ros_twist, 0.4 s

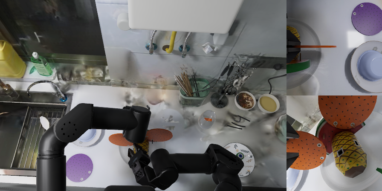R 330 6 156, 70 31 -64, -66 61 -43, 26. L 392 45 166, -13 19 -97, 99 -2 -14, 4. Camera 52 -26 1252, 45 0 -89, 5 -100 2

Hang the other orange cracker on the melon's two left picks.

right_twist: {linear: {x: 0.000, y: 0.000, z: 0.000}, angular: {x: 0.00, y: 0.00, z: 0.00}}
right_gripper: {position: 0.027}
left_twist: {linear: {x: 0.024, y: -0.023, z: -0.013}, angular: {x: 0.00, y: 0.00, z: 0.00}}
left_gripper: {position: 0.000}
